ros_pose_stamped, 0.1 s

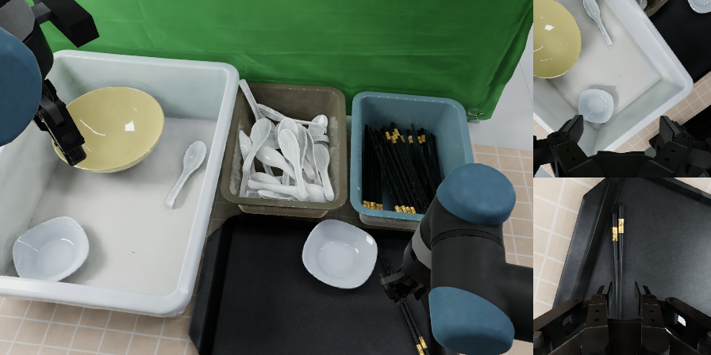R 313 -187 72, -1 1 -100, -38 93 1, 27. L 334 303 351, 0 -2 -100, -64 -77 1, 85. Camera 4 -2 792, 57 8 -82, 14 -99 0
right_pose: {position: {x: 0.3131, y: -0.1872, z: 0.0719}, orientation: {x: 0.191, y: -0.981, z: -0.007, w: 0.004}}
right_gripper: {position: 0.0266}
left_pose: {position: {x: 0.3336, y: 0.3027, z: 0.3512}, orientation: {x: 0.941, y: -0.338, z: 0.001, w: 0.008}}
left_gripper: {position: 0.0849}

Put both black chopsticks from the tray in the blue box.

right_pose: {position: {x: 0.3124, y: -0.1963, z: 0.0702}, orientation: {x: 0.188, y: -0.982, z: 0.001, w: 0.001}}
right_gripper: {position: 0.0267}
left_pose: {position: {x: 0.3335, y: 0.3027, z: 0.3511}, orientation: {x: 0.941, y: -0.338, z: 0.001, w: 0.008}}
